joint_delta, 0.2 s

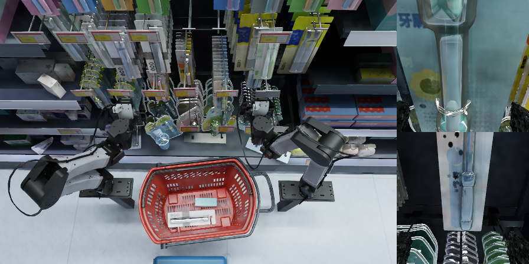R joints 50 101 26 68 48 4, 342 -196 564, 100 1 -6, 1 -100 1, 82. L joints -38 60 12 41 -39 -4, 302 293 599, 99 0 -11, 0 -100 -1, 83. Camera -254 -5 1607, 39 3 -92, 2 -100 -2

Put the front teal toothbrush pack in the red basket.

R500500500499500500501 L502498500492501501491
